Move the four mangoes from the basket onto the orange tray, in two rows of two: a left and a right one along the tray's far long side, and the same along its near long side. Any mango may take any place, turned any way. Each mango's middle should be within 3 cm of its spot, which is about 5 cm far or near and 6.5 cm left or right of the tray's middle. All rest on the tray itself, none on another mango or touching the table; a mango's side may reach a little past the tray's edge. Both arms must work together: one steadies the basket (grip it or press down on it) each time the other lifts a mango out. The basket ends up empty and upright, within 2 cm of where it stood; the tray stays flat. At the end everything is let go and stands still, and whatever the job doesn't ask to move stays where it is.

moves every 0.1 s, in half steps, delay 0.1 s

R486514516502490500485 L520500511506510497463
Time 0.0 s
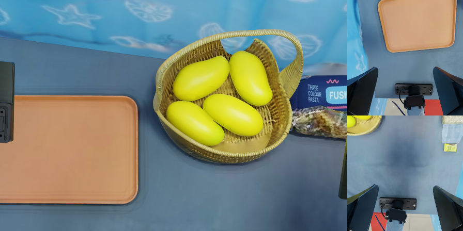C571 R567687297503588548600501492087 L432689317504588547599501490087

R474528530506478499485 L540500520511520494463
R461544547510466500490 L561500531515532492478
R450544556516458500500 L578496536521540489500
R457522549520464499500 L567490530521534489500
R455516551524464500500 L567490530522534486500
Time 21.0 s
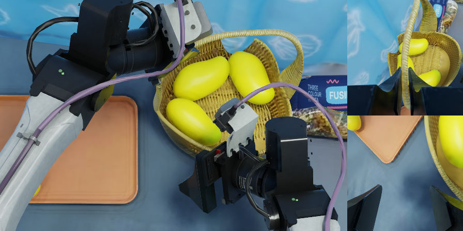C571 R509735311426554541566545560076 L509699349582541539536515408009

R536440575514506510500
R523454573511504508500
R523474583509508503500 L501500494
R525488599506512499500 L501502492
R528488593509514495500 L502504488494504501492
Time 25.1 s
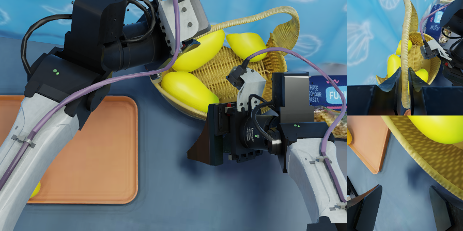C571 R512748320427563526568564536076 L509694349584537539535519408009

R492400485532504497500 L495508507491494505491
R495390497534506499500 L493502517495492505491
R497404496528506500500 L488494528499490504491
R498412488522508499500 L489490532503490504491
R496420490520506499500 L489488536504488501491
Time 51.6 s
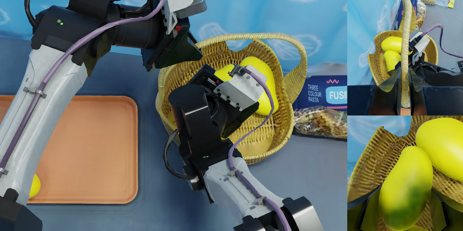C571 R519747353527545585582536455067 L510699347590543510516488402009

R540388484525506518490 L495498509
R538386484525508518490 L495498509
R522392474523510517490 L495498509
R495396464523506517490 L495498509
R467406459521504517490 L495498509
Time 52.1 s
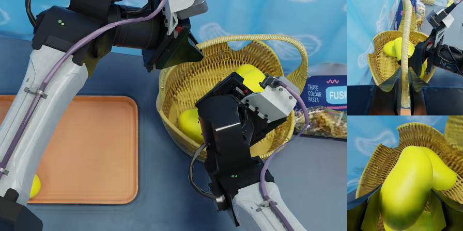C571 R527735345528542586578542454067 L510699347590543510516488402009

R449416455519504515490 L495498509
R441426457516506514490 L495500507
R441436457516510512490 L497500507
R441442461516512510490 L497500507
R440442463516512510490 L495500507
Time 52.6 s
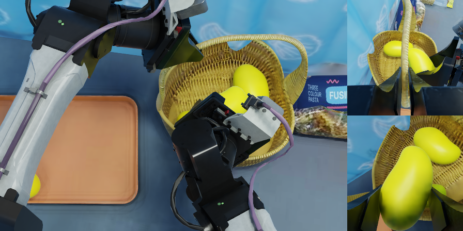C571 R515730333523544586579543457067 L510699347590543510516488402009

R439440469518514509490 L497500507
R434434478520514511490 L497500505
R427436487522514513490 L497500505
R426448491520514511490 L497500505
R424468495515514508490 L497500505
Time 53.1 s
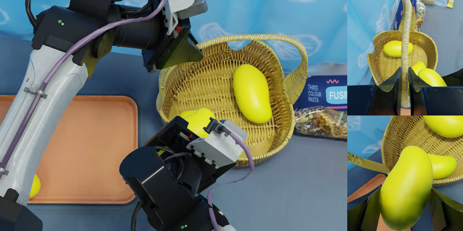C571 R501728324523544587580542457067 L510699347590543510516488402009

R423482498513514506490 L497500505
R424488506513514506490 L497500505
R423490512513514506490 L499500504
R422494522513514506490
R420498531513514504490
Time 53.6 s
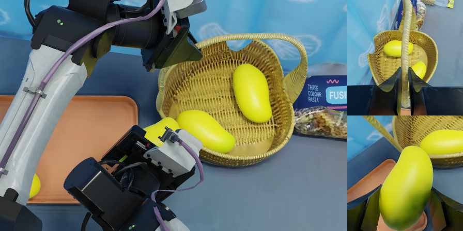C571 R486734322526546585581538455067 L510699347590543510517488402009

R421502540513514504490
R422506548510512502490
R446494541513512504490
R448498542512512502490
R447502547512512500490
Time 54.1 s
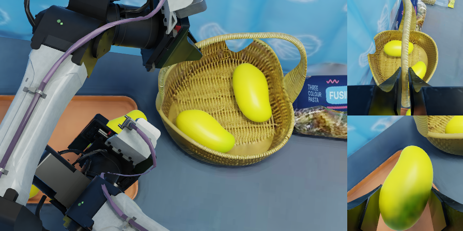C571 R474740329530548583580535451067 L510699347589543511517489402009

R445500547512510502490
R452510544510510500490
R462510540508510499490
R460506543510510498490
R474500530510510498490
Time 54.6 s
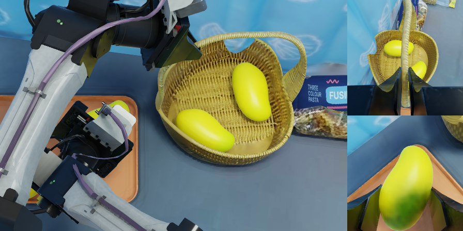C571 R464747337533549581579533448067 L510699348589543511518489402009

R485502523510510496490
R489500520510510496490
R487500520512510498490
R491502518512510498490
R494494515512510498490
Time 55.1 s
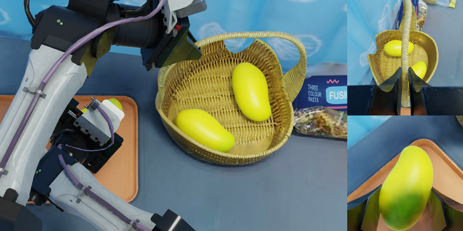C571 R463752338537550579579528445067 L510699348589543511518489402009

R494492515514508500490
R492492515514508502490
R492496515514506502490
R492502515514506502490
R492502513514506502490
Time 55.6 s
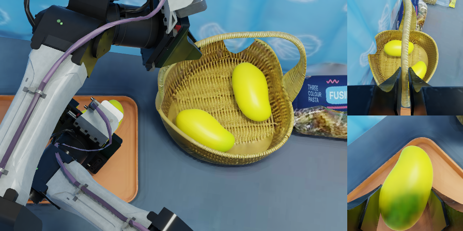C571 R463752338538550578578528444067 L510699348589543511518489402009

R492502513514504502490
R492502513512504502490
R492502513512504502490
R492502513512504502490
R492502511512504502490
R494502511510504502490
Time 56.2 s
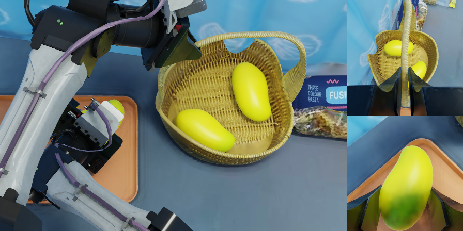C571 R463752339539548579578528444067 L510699348589543511518489402009

R493502509509504503490
R493502507505502503490
R492502503
R492504501
R494504499
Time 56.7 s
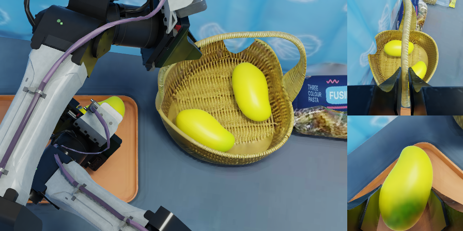C571 R463752340541544580577530444067 L510699348589543511518489402009

R494504499
R494504499
R494502499
R494502499
R496502499
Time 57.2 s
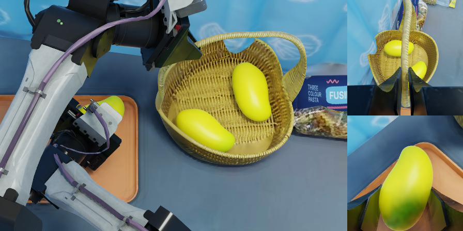C571 R463752340541544580577531444067 L510699348589543511518489402009

R495504497
R495502497
R495502497
R496502499
R498502498
R498502498
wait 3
R500502498500498500519
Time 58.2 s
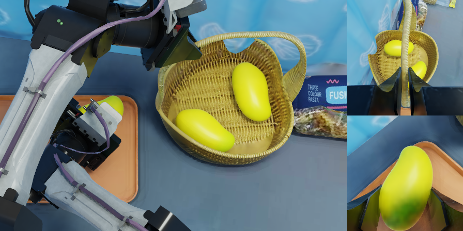C571 R463752340541544580576531444067 L510699348589543511518489402009

R500502498500500500519
R502502498500500498517
R510500496
R510500496
R510500496
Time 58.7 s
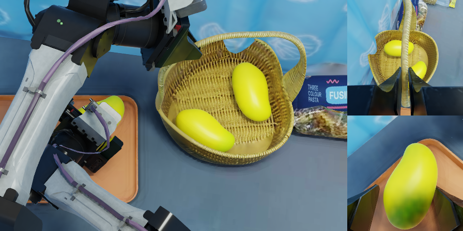C571 R461752341539545580576534444084 L510699348589543511518489402009

R510500496
R508472487502496500500
R507444477507490503500
R515412467511482508500
R514376470517476516500
R522350482526472522500
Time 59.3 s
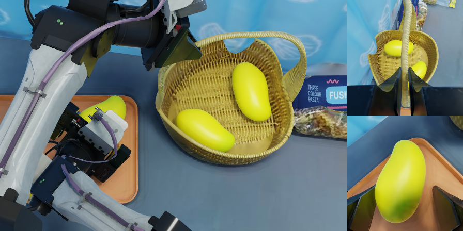C571 R467752333536547581581528448085 L510699348589543511518489402009

R501354508528480526500
R508350515533480529500
R523364515532480525486
R557376501527478518486
R562368509529478516491
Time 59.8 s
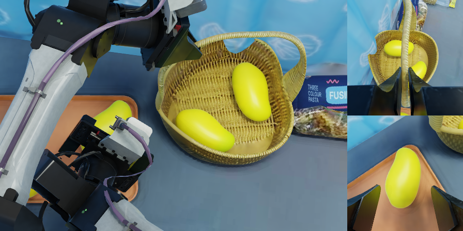C571 R475740327520545587586535462072 L510699348589543511518489402009

R557366513529478516500
R555378514528478512500
R556390512526478508500
R563400513523478505500
R565404514521478503500
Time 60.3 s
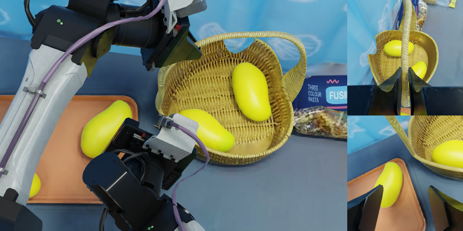C571 R490730325508543590590536474072 L510699348589543511518489402009

R568408518520478499500
R566414518520478497500
R566422518519476495500
R568426518519476493500
R568430522521476491500
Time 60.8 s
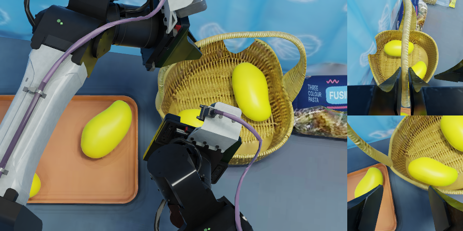C571 R507727326502546589594529483072 L510699348589543511518489402009

R566430524521476491500
R567436526521474489500
R567438528520474485500
R563446531519472481500
R560452535519470477500
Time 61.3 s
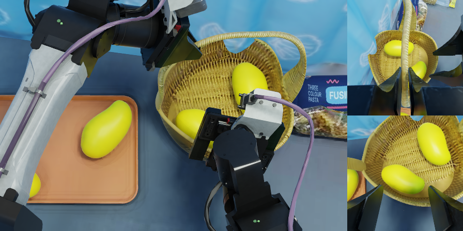C571 R523728329497550587598519492072 L510699348589543511518489402009

R553466542516470473500
R546478552514470470500
R530496564511472468500
R518494576511474466500
R506484580515478469500
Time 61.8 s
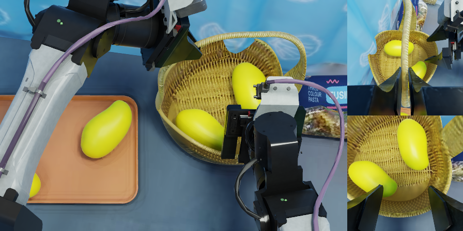C571 R533739333494560580600502507072 L510699348589543511518489402009

R502474579520482473500
R503468572523486476500
R504454564526490484500
R505448560528494486500
R505446558528496488500
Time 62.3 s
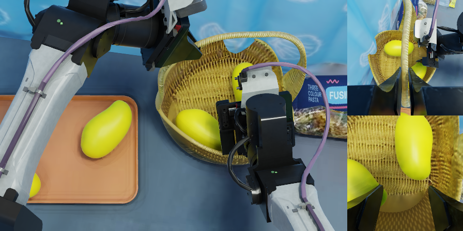C571 R533748337494566575598490517072 L510699348589543511518489402009

R503450556529496489500
R504450554529498489500
R504450552527498490500
R504456550525498490500
R505460546524498488500
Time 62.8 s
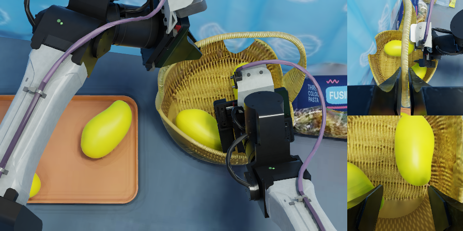C571 R533750339494566575597486520072 L510699348589543511518489402009

R505458546524500488500
R507454543525502490500
R508450541523504492500
R508448541523504494500
R508448541523504494500
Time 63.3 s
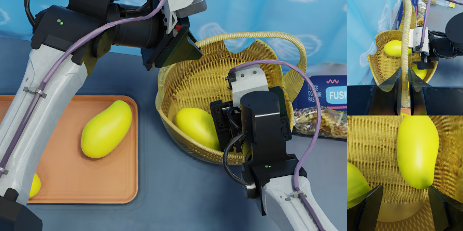C571 R532751340494566575596484522072 L510699348589543511517489402009

R508446541523504494500
R508448541524506496500
R508450539524504496500
R505456532520504499500
R501468522514502500500
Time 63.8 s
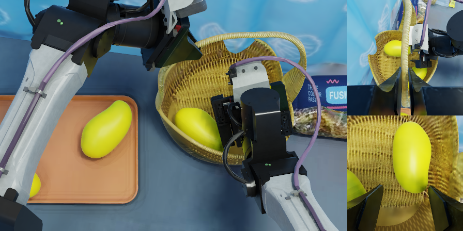C571 R533748343496561579596480520072 L510699348589543511517489402009

R500476512508500501500
R499484506
R500490500
R500492500
R500494498
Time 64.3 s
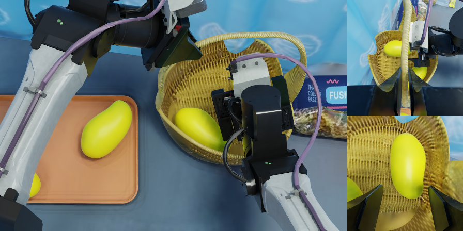C571 R533746345497559581596479519072 L510699348589543511517489402009

R500494498
R500494498
R500494498
R498494498
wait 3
R500504498
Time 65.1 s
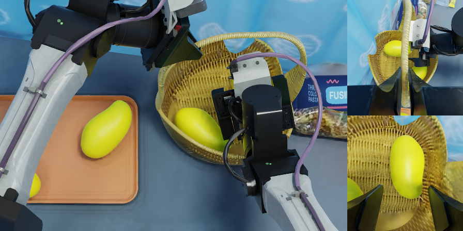C571 R533745345497558582596479519071 L510699348589543511517489402009

R500504498
R498504498
R498516514503502504500
R500526528507504507500
R500532536509506509500
R498544537505504507500
R501546534501504506500
R501536532501504506500
R501530530501504506500
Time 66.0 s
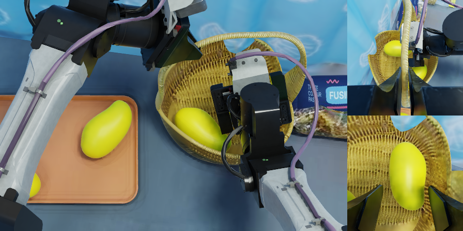C571 R533748350497554584596480517071 L510699348589543511517489402009

R498530525501502506500
R499536520499502506500
R499538518497502505500
R499540520497502505500
R498534516497502505500
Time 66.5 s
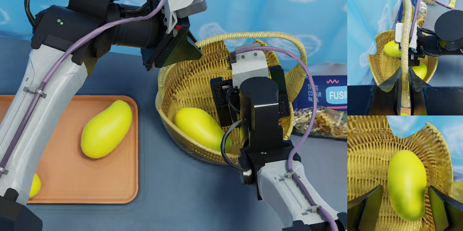C571 R533749354496553585597480517071 L510699348589543511517489402009

R500532510497502505500
R501530506497502505500
R501530506497502505500
R501530506497502505500
R501530504497502505500
R500526502497502505500
